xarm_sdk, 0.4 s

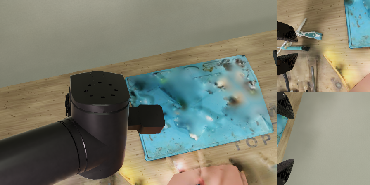R 483 -343 260, 94 24 -24, 25 -97 1, 92. L 478 90 36, 4 15 -99, -97 25 -1, 27. Camera 162 94 761, 52 -20 -83, -37 -93 0
right.set_servo_cartesian([483.0, -343.2, 259.7, 176.6, -75.8, 17.7])
right.set_gripper_position(850)
left.set_servo_cartesian([477.6, 89.8, 36.3, -179.6, 8.8, -104.2])
left.set_gripper_position(244)

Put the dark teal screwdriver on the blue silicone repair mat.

left.set_servo_cartesian([476.2, 90.1, 12.1, -179.9, 8.9, -104.1])
left.set_gripper_position(240)
